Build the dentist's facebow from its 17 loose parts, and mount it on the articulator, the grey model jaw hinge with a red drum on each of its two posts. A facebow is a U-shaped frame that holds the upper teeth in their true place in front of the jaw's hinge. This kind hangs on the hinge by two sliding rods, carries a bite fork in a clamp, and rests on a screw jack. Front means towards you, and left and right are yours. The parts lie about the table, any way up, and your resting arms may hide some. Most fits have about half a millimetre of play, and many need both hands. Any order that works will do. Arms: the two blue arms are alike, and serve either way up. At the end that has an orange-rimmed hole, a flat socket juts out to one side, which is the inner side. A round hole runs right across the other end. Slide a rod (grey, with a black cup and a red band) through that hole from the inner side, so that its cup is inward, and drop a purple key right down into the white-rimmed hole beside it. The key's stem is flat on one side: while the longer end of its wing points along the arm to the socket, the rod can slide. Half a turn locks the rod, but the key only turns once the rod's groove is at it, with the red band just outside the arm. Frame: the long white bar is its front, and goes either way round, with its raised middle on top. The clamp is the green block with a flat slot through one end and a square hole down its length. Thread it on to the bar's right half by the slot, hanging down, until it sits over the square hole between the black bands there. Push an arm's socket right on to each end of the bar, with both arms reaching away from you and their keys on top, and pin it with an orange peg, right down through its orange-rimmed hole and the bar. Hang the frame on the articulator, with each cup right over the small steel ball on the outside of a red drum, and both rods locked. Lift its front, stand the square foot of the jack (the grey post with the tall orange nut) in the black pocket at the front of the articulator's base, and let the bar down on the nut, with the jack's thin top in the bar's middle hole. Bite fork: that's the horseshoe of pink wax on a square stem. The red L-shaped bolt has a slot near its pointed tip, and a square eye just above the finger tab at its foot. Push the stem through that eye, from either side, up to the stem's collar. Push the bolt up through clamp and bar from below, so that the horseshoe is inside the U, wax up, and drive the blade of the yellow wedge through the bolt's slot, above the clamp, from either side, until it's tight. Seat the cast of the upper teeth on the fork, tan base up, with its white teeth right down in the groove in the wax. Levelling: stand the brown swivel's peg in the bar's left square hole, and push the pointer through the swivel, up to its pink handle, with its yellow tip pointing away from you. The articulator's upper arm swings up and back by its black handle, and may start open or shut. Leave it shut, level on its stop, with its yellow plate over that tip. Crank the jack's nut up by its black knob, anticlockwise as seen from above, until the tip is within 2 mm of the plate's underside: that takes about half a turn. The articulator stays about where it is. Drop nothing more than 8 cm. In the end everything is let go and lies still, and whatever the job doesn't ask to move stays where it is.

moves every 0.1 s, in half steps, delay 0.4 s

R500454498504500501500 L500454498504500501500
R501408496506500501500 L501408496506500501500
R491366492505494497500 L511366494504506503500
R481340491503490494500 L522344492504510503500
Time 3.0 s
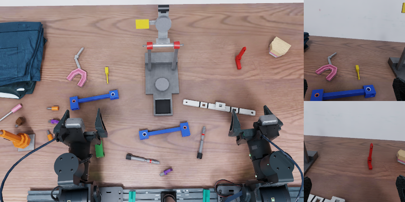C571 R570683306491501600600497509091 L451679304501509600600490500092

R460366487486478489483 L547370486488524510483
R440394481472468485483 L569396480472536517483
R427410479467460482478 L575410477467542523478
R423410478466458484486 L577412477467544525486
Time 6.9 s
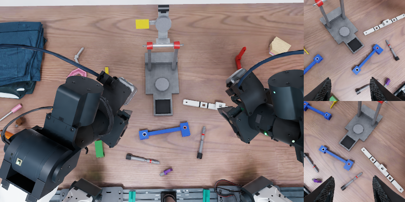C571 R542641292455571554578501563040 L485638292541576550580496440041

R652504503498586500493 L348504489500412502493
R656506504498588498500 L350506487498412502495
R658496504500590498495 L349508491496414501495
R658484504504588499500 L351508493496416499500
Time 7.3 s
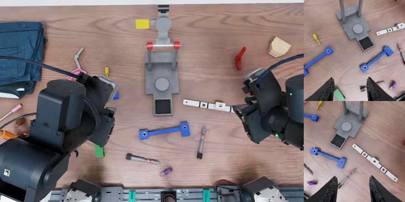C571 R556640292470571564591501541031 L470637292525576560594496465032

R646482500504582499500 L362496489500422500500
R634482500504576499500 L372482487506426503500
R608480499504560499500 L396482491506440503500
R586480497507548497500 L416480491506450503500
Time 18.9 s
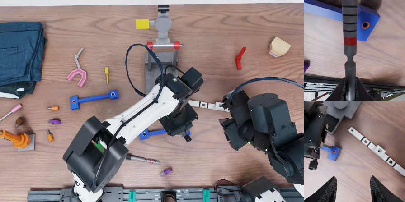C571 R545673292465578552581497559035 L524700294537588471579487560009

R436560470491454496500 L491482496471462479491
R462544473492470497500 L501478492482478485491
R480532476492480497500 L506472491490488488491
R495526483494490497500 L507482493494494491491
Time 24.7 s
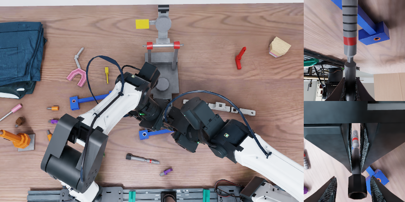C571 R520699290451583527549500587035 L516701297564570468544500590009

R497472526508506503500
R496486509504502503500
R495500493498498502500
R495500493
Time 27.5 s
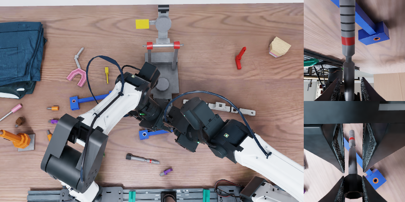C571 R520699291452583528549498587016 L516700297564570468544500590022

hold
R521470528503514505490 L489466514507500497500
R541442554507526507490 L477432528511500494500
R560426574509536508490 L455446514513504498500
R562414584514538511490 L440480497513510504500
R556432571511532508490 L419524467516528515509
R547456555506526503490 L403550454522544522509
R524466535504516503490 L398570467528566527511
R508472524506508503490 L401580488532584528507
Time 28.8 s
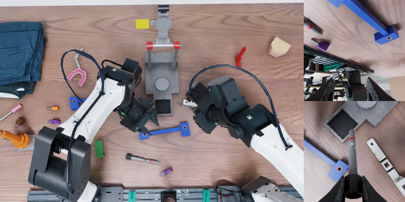C571 R535691304461583540570499571016 L499696293550579465564493577037

R499478514506504503490 L484550546503574515500
R499478514506504503490 L491542539500554512500
R500482510 L491530519498534510500
R500484510 L489526504499522508500
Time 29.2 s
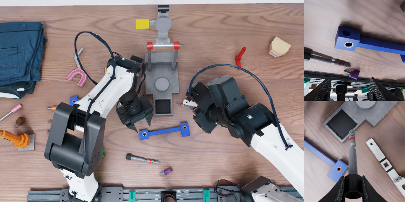C571 R535691304461583540570499571016 L494705300524586456592495540041

R498496502502500500490 L484526489493512507500
R495508493498498500490 L481530482489504506500
R497508493 L483530483489504506500
R499508494 L481530482489504506500
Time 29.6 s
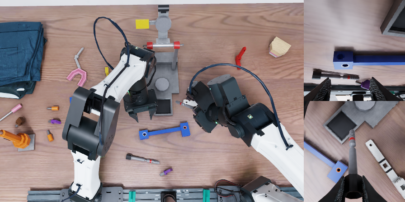C571 R535690304461583540570499571016 L495708306515588455597495522041

R499508496 L485528483489506506500
R499508496 L485528483489506506500
R499508496 L485528483489506506500
R499508496 L485528483489504506500
R499508496 L485528483489504506500
R499508496 L485528483489504506500
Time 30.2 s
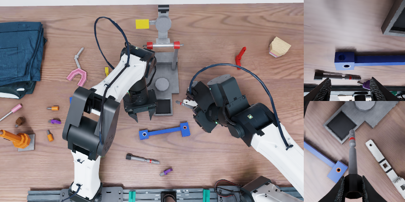C571 R535690304461583540570499571016 L495708305514588454598495521041

R499506496 L485528483489504506500
R499504496 L485528483489504506500
L485528483489504506500
L486526485491504506500
L489516492495504505500
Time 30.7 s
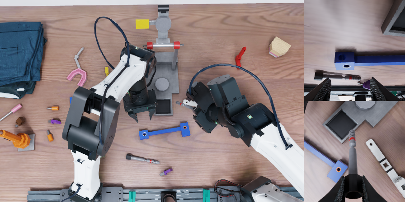C571 R535691304461583540570499571016 L495708305514588454598495521041

L492508499
L494504501
L494504501
L494504501
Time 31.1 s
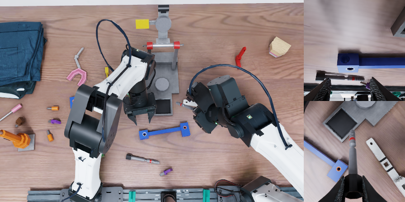C571 R535691304461583540570499571016 L494711303512586450598498520041

L494504501
L494504501
L494504499
L496504499
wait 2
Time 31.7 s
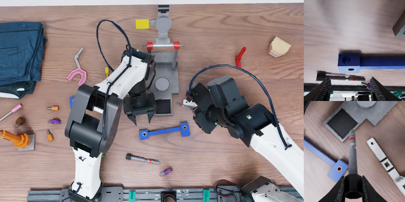C571 R535691304461583539570499571016 L493711303512586450598498520041

hold
L504514491
L511526484500500502500
L510532477
L510532477
L510528477
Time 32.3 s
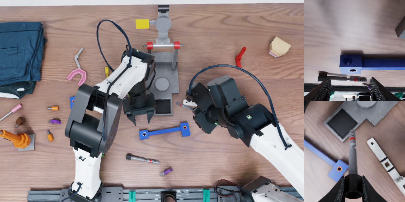C571 R535691304461583539570499571016 L493712303511586450598498519041

L512520480
L511514484
L510510488
L510506490
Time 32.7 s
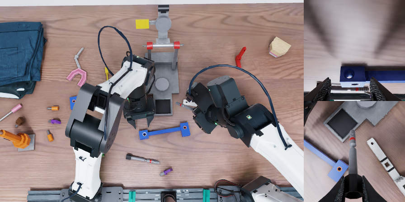C571 R535691304461583539570499571016 L493718301511586451598499519041

L510504492
L512502492
L512500492
L507500495
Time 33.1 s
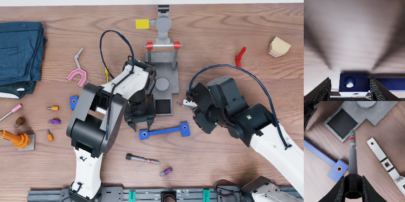C571 R535691304461583539570499571016 L493720299510586450598499519041

L502500500498498498500
hold
L504500499
L506498499
L506498499
L506498499
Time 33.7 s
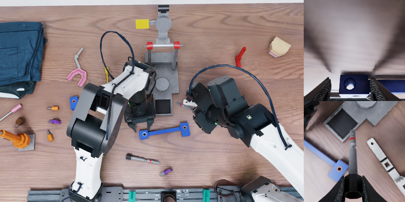C571 R535691304461583540570499571016 L493720299510586450598500519041

L506498499
L506498499
L506498499
L506498499
L506498499
L506498499
L504498499
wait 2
L502500502500500500460
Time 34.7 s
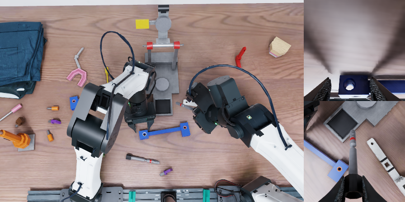C571 R535691304461583540570499571016 L493720299511586450598499519041

L500500502500500500460
L500500502502500500470
L500500502502500500470
L500500502500500500470
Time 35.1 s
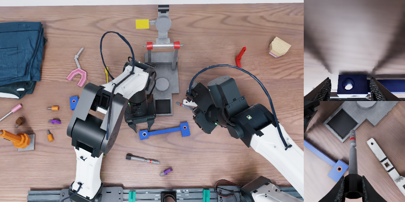C571 R535691304461583540570499571016 L493720299511586450598499520031

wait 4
R505482472506492501490 L509462508507504497490
R512464445509486504490 L518426513513506494490
R483452416514474513490 L498418522515502497490
R448454403515464519490 L478422533519498497490
R411474405513458521490 L439442526511488498490
R396488414512460523490 L405462518500480500490
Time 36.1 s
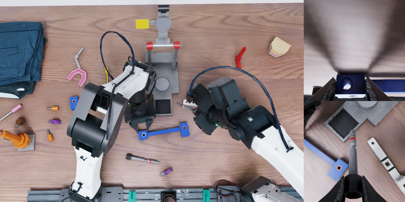C571 R536689300459582540569499573016 L493718298510585448598500520031

R377506429504462521490 L380468513493462495490
R371522438499462518490 L371466503488450490490
R370518466499470516490 L379460494485440483490
R375514484499474514490 L392458489485432479490
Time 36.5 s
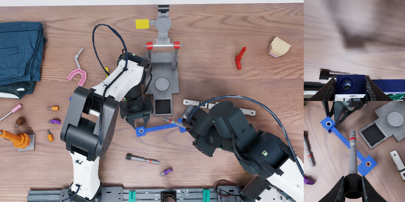C571 R522681285438569537548496588016 L487711301515585449596499527031

R402514501501482508490 L414458480485428479490
R423514509501486504490 L429458475485424479490
R451496512503492505490 L453458469488422477490
R470484509503496505490 L469458468490420478490
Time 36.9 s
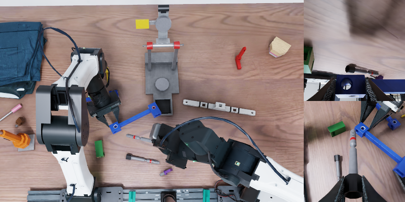C571 R499683278423558524529498596016 L464708302537577448582500558031

R482478509505498505490 L498460467492426478490
R482478509505498505490 L518464467493432481490
R484478509506498503490 L539472473499452486490
R486480508 L548476480501468492490
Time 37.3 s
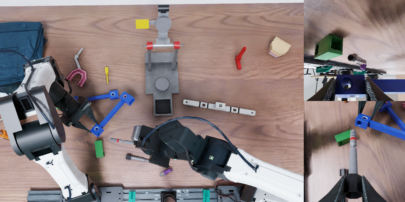C571 R492687278421559520524500597016 L451705297565566462550500586031

R484480509 L538480493503482496490
R486482508 L522482500502488498490
R493498505500500500490 L509492504502492498490
R500514502497502495490 L504498501501494496490
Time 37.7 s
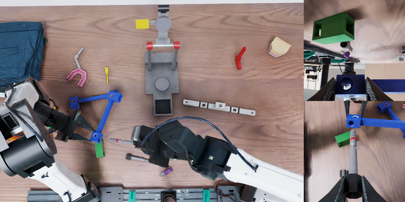C571 R491687278421558520524499597016 L454703290579558478526501597031

R500514502 L502498500500494498490
R500512502 L502498498
R500512502 L504498499
R500512502 L504498499
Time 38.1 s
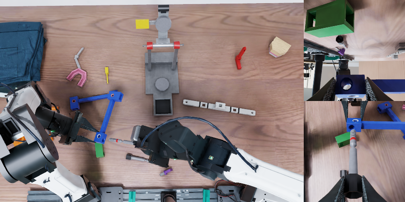C571 R491687278421558520524499597016 L456702290580557482522501598031

R500512502 L504496499
R500512502 L504496499
R500510502 L504498499
R500506502 L504498499
L504496499
L504496499
L504496499
